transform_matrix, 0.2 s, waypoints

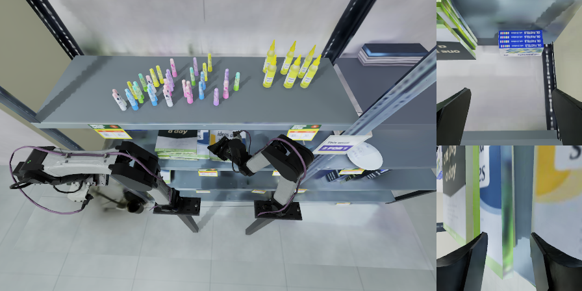R 280 83 66, 69 62 -37, 4 -55 -83, 46. L 106 510 238, 49 3 -87, -3 100 2, 87. Camera -194 42 859, 53 1 -85, 4 -100 1
right matrix: 0.719 0.043 0.694 0.280 -0.561 -0.553 0.616 0.083 0.410 -0.832 -0.373 0.066; gripper: 0.046
left matrix: -0.873 -0.031 0.487 0.106 -0.019 0.999 0.029 0.510 -0.487 0.017 -0.873 0.238; gripper: 0.087

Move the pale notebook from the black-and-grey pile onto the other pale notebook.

right matrix: 0.714 0.045 0.699 0.281 -0.568 -0.548 0.615 0.081 0.411 -0.835 -0.365 0.069
left matrix: -0.873 -0.031 0.487 0.106 -0.019 0.999 0.029 0.509 -0.488 0.016 -0.873 0.238
